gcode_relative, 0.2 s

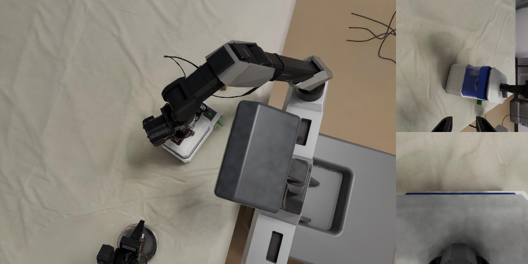R 317 -75 206, 2 0 -100, -32 -95 -1, 26. L 346 219 274, 1 -77 -64, -1 -64 77, 20. Camera 235 71 1062, 5 -17 -98, -96 -28 0

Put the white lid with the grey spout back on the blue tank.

T1 G91 G1 X1.0 Y-1.1 Z-0.2 A-0.1 B0.1 C0.0 S12.8
T2 G91 G1 X0.0 Y0.0 Z0.0 A0.0 B0.0 C0.0 S20.7
